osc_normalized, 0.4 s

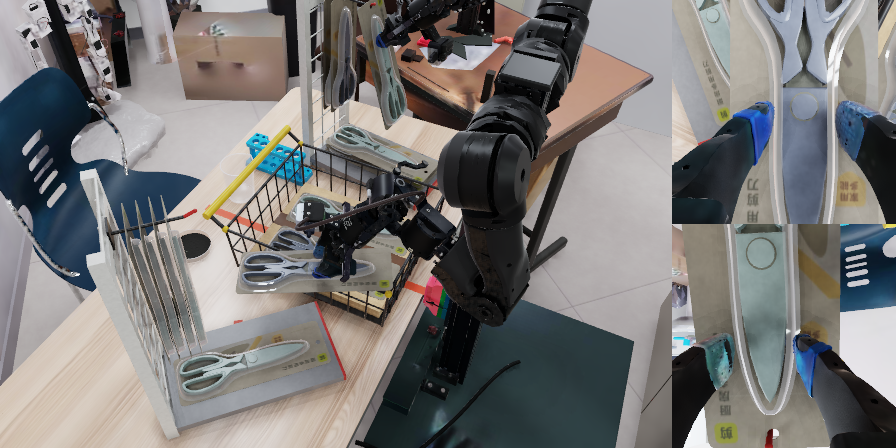R 329 -289 351, 71 -6 -70, 13 99 4, 36. L 237 169 174, 51 24 -82, 44 -90 1, 38. Camera -96 742 965, 32 -62 -72, -89 -46 0

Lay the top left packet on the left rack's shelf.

[0.091, -0.010, -0.026, -0.038, -0.139, -0.007, 0.69, -0.060, 0.319, -0.031, -0.016, 0.039, 0.285, 0.70]
